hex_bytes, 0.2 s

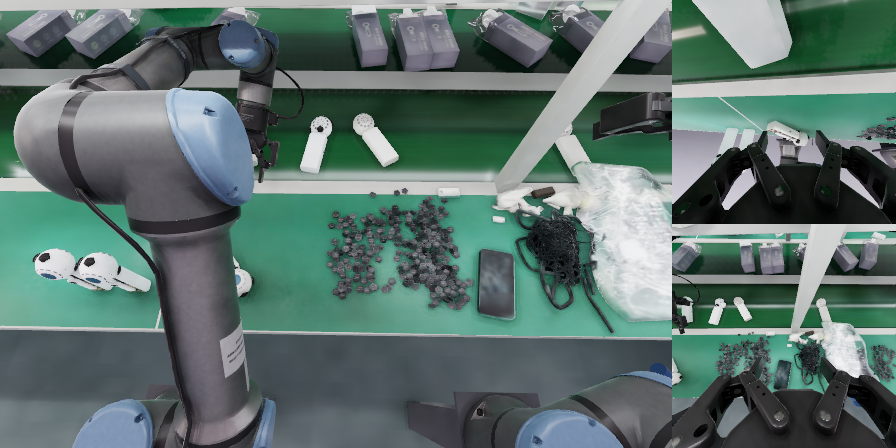R 369 335 292, 2 88 47, 100 -1 -3, 88. L -230 675 459, -20 65 -74, 98 11 -17, 74. Camera 752, -1 90 44, 100 1 0

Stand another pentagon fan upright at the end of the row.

8008008008008008000008CF8A570A7F1863808286
